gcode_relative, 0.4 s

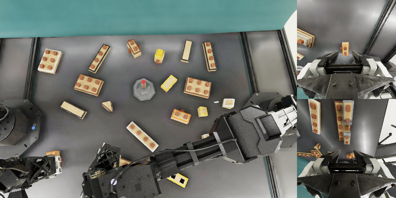R -152 121 127, 8 22 -97, -94 33 -1, 50. L -140 303 80, 1 0 -100, -18 98 -1, 50. Camera -120 -7 704, 29 -2 -96, -3 -100 1

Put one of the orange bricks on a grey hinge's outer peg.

T1 G91 G1 X0.2 Y0.3 Z-0.5 A0.0 B0.0 C0.0 S50.4
T2 G91 G1 X0.8 Y-0.4 Z-7.0 A0.0 B0.0 C0.0 S50.1
